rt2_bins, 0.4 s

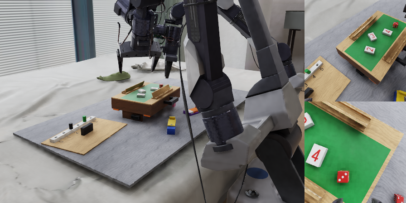R 376 -89 148, 12 8 -99, 61 -80 1, 30. L 294 219 240, 40 -37 -84, -68 -73 0, 95. Camera -256 941 436, 54 -78 -32, -82 -57 0

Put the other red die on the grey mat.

0 126 136 128 126 130 131 172 128 128 128 128 128 128 0
